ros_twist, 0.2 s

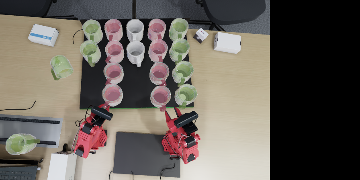R 109 -141 189, 71 37 -60, -46 89 1, 36. L 127 147 120, 66 -25 -70, -37 -93 -1, 13. Camera 2 0 919, 25 1 -97, 6 -100 0

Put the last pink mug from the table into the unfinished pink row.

right_twist: {linear: {x: 0.000, y: 0.000, z: 0.000}, angular: {x: 0.00, y: 0.00, z: 0.00}}
right_gripper: {position: 0.036}
left_twist: {linear: {x: 0.010, y: -0.004, z: -0.026}, angular: {x: -0.01, y: -0.01, z: 0.00}}
left_gripper: {position: 0.000}
